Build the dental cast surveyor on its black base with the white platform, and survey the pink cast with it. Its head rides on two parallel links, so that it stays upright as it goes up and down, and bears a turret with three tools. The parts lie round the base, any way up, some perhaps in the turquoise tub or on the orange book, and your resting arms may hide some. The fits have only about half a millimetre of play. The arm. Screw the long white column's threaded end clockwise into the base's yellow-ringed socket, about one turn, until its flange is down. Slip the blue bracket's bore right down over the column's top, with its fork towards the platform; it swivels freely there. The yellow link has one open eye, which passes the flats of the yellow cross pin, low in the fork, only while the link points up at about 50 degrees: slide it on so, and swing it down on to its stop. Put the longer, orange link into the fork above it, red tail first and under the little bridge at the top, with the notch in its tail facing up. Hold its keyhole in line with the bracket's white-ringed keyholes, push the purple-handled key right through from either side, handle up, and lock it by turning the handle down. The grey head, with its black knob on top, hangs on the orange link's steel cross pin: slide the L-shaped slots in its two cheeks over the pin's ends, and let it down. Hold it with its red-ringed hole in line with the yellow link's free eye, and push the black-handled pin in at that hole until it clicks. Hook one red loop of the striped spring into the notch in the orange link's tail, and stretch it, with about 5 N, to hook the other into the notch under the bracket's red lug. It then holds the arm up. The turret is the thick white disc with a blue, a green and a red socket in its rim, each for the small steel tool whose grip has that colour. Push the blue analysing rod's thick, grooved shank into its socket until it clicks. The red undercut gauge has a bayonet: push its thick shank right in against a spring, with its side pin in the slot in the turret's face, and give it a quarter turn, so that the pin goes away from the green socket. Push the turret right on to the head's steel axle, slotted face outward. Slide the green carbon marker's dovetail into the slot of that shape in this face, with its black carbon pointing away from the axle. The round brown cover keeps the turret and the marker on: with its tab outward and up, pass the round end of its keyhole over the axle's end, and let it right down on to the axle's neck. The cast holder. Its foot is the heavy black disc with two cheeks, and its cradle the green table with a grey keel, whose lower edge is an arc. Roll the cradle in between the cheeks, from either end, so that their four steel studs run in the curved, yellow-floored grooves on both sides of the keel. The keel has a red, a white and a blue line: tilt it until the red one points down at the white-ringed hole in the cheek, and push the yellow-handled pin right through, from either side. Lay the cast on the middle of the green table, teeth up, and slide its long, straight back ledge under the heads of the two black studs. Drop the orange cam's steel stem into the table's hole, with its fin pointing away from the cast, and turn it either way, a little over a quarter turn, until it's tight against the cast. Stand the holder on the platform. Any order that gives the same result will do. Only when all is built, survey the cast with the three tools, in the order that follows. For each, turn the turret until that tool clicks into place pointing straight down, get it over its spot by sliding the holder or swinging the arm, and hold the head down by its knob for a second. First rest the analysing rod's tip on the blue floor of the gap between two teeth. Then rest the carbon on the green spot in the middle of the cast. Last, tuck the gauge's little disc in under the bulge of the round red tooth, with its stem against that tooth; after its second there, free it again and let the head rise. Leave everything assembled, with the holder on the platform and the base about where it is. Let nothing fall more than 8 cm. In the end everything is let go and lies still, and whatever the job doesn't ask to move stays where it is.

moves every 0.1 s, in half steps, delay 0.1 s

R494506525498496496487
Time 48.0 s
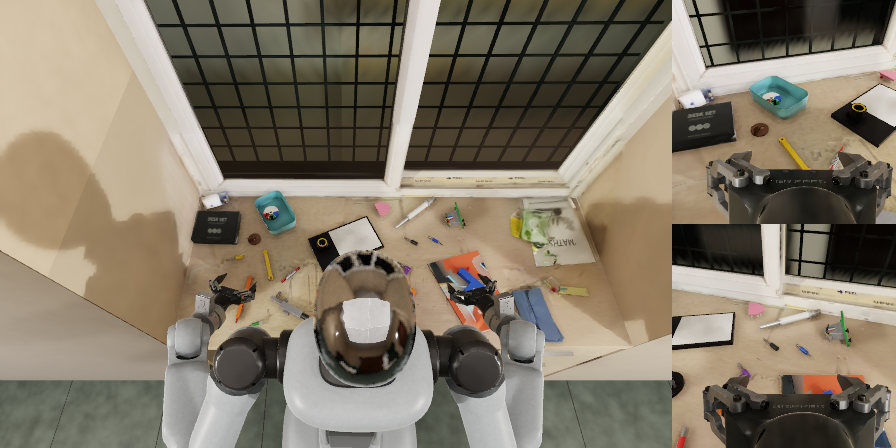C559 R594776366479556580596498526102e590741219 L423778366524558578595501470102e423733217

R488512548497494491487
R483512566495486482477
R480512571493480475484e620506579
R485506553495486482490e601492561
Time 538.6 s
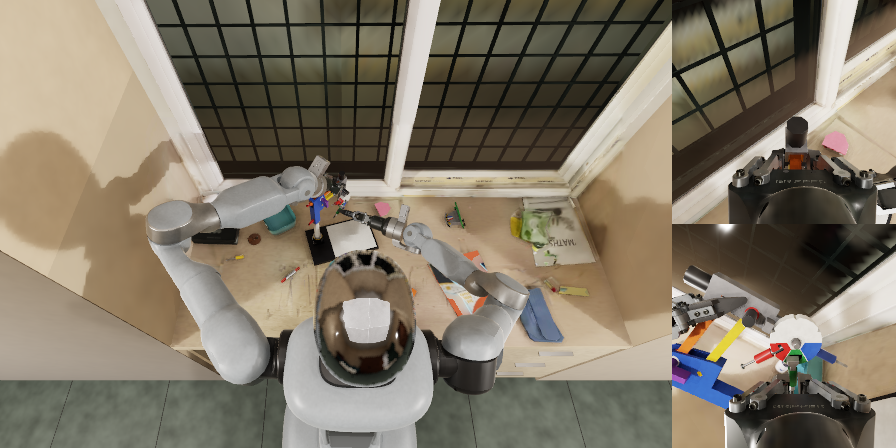C559 R501787437411512544531587538010e613749332 L503767450545573552573504432026e402689356

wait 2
R506500499
R509502497
R512502494
R514502490
R511502495
R509502501
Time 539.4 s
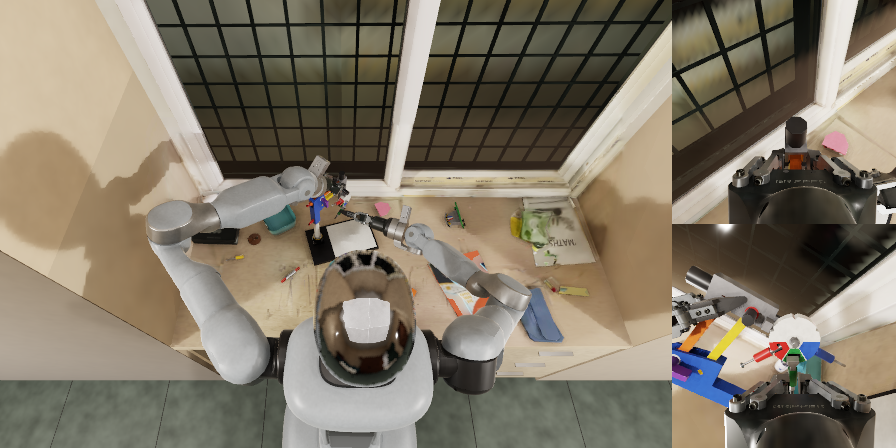C559 R502787436411512544531587538010e614748331 L503767450545573552573504432026e402689356

R504502505
R499502504
R496500502
R496500502
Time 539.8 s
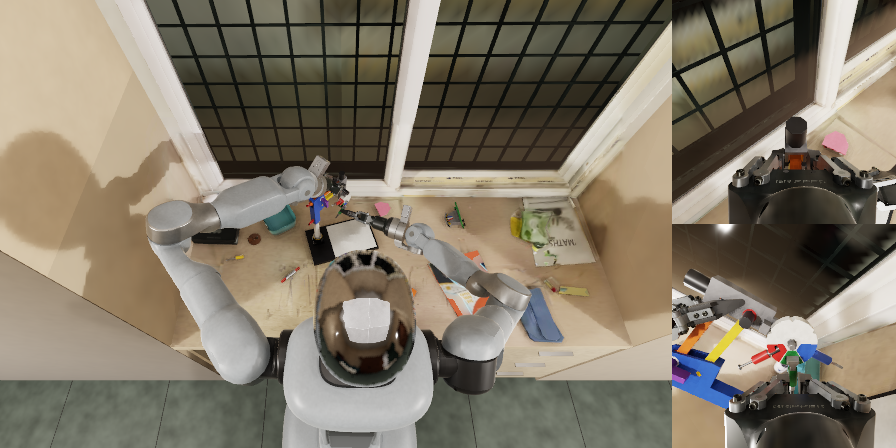C559 R503787437411512545531587538010e614748331 L503767450545573552573504432026e402689356

R498500503
R496500502
R496502502
R496502502
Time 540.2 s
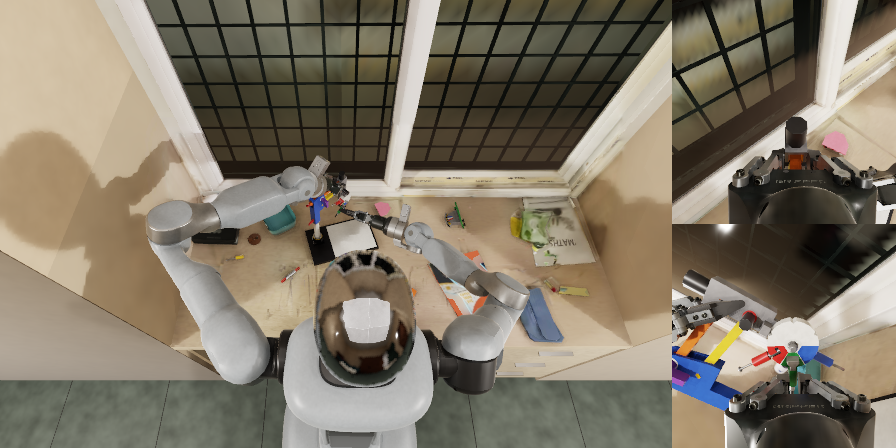C559 R502787437411512545531587538010e613748332 L503767450545573552573504432026e402689356

hold
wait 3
R503500495
R506500492
R510500490
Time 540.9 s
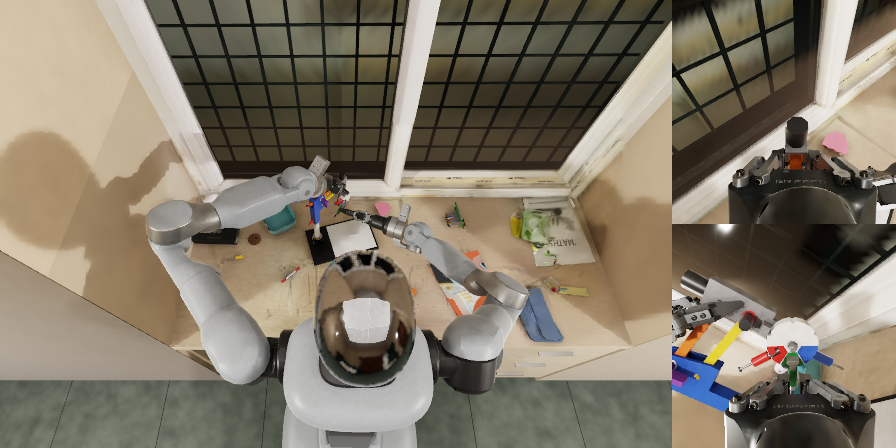C559 R502787437411512545531587538010e613749332 L503767450545573552573504432026e402689356

R512502489
R509504491
R502502494
R500500497
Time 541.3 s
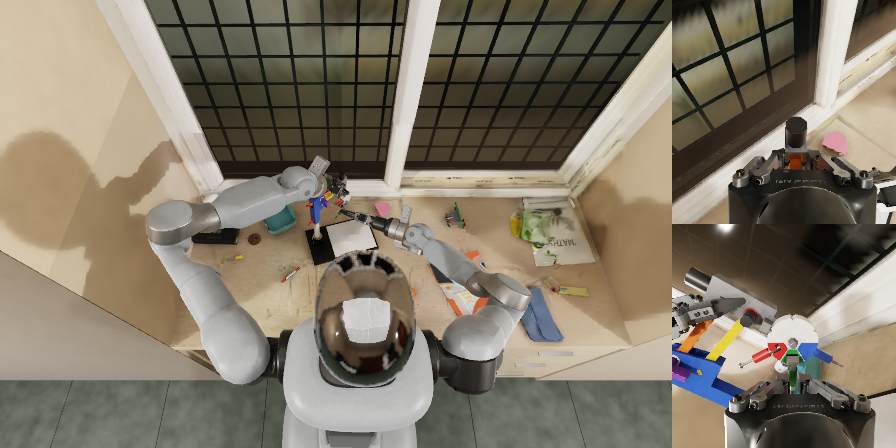C559 R503787436411512545531587538010e614748331 L503767450545573552573504432026e402689356

R499502502
R498502503
R498502503
R498502503
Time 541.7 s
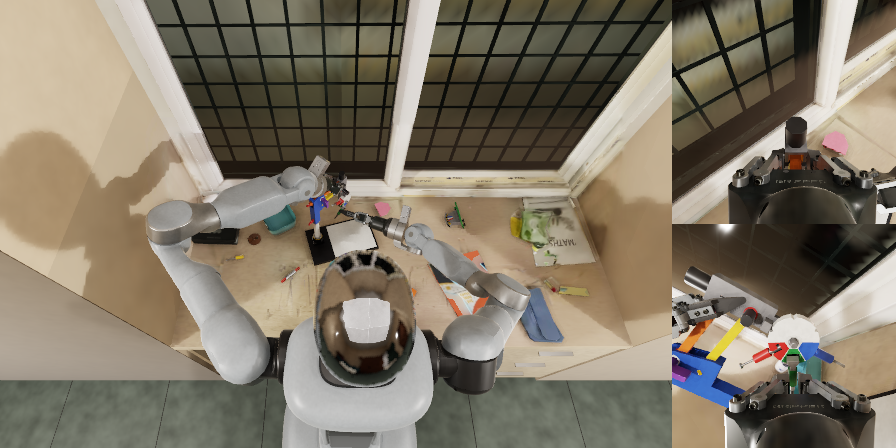C559 R502787436411512544531587538010e614749331 L503767450545573552573504432026e402689356

R498502503
R498502503
R498502503
hold
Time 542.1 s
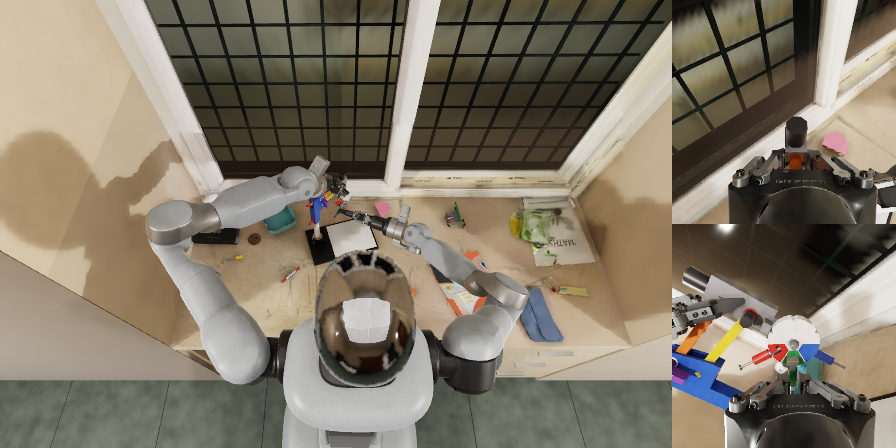C559 R501787437411512545531587538010e613749332 L503767450545573552573504432026e402689356

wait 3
R499500502
R496500502
R495498504
R494498505500498500491
